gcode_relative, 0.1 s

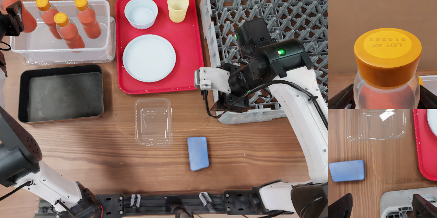R 262 -107 226, 2 42 -91, 100 -5 -1, 59. L 540 444 253, 96 -9 -28, -10 -100 1, 60. Camera 24 31 890, 30 -1 -95, -3 -100 0

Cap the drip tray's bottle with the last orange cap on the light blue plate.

T1 G91 G1 X-0.5 Y0.8 Z0.6 A0.0 B0.0 C0.0 S60.0
T2 G91 G1 X-0.9 Y-2.1 Z-26.1 A-0.1 B0.3 C-0.4 S48.5
